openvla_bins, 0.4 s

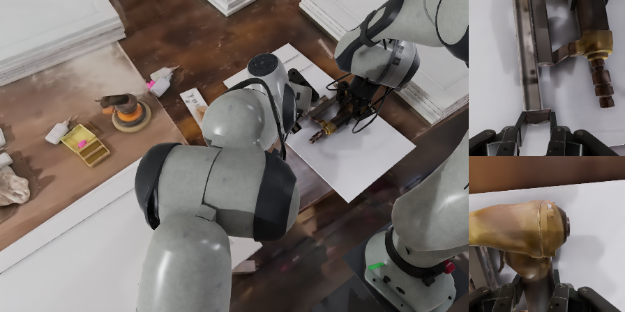R 338 -120 1138, -17 58 80, 56 72 -40, 37. L 165 -93 1132, 30 32 90, 51 74 -43, 30. Camera 962, 0 -50 -87

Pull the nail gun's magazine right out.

128 128 128 129 128 127 0 118 133 125 128 129 128 0
